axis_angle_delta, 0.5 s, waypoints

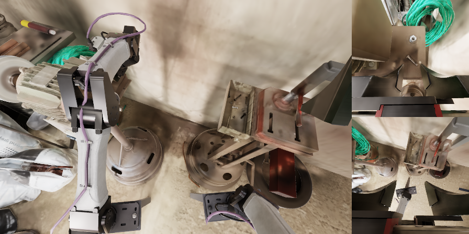R 163 -288 1355, 69 -14 -71, -20 -98 0, 87. L 557 243 1067, 30 78 -55, 94 -33 5, 49. Camera 60 8 1552, 46 -7 -88, -8 -100 4

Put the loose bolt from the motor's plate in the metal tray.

right position: 0.0 0.0 0.0; rotation: 0.36 0.47 0.81 0.1
left position: 0.8 1.6 -3.0; rotation: -0.64 0.40 -0.66 1.2; gripper: 5.0
